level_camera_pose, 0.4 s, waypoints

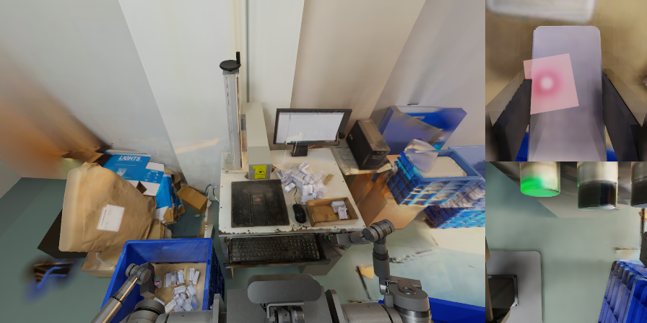R 478 1108 466, -2 95 30, 100 2 3, 80. L -541 1378 340, 6 100 4, 30 2 -95, 31. Camera 1084, -2 72 69, 100 3 0
R620777366498595530600502503080 L365845335506600504530502405031

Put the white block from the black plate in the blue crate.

R620777367 L365847335506600504530502405054
